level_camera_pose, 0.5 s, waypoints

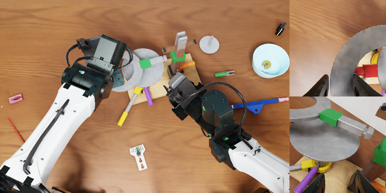R 73 744 297, -56 35 75, 71 -26 65, 31. L -117 721 318, -10 87 49, 96 -4 26, 26. Camera 898, 0 94 33, 100 0 0
R518686324444535575571474565031 L471680330490587549596496526026

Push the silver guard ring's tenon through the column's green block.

R519690323445539574570473566030 L472684332485586549596500529000
